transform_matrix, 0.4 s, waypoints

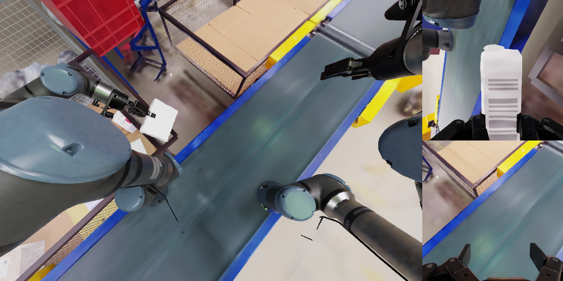R 375 -355 817, 46 2 -89, 3 -100 -1, 87. L 343 297 571, -17 -73 -67, 14 65 -74, 39. Camera 72 -7 1154, 27 3 -96, 4 -100 -2
right matrix: 0.889 0.027 0.458 0.375 0.022 -1.000 0.017 -0.355 0.458 -0.005 -0.889 0.817; gripper: 0.087
left matrix: -0.976 0.136 -0.168 0.343 0.216 0.653 -0.726 0.297 0.011 -0.745 -0.667 0.571; gripper: 0.039

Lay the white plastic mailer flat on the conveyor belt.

left matrix: -0.897 0.231 -0.376 0.295 0.441 0.513 -0.736 0.129 0.023 -0.826 -0.563 0.554; gripper: 0.000
